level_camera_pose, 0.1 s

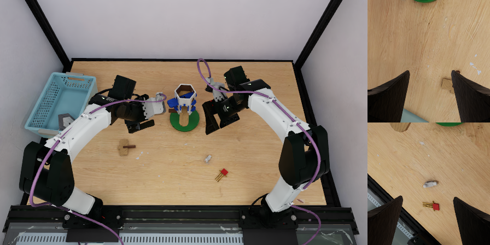R 120 816 449, -52 85 9, 74 40 55, 75. L -150 821 484, 46 82 34, 23 26 -94, 62. Camera 963, 1 87 50, 100 -1 0
R530704362448585509574540555075 L462705371546582534523526406062

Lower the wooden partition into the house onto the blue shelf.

R532703362454587519586538533074 L458713365524595518517514402062
